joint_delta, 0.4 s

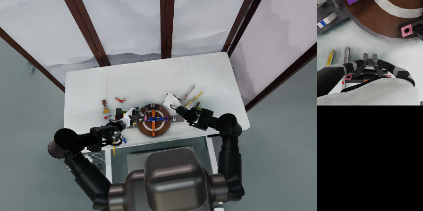R joints 74 -13 -19 65 -109 -5 -15, 500 -72 55, 24 -12 -96, 47 88 1, 21, tips -30 132 183, -35 169 191, -34 130 137, -57 133 135, -75 133 133. L joints -100 39 39 -110 -44 16 -19, 409 70 220, 25 -97 6, 83 18 -52, 25, tips 47 129 181, 54 170 189, 48 129 136, 70 130 131, 89 132 128. Camera 40 19 1244, 36 -2 -93, -8 -100 -2

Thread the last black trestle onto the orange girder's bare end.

R501443489585482498464479i500500500 L500500500500500500500502t500501500i500499500r500500500
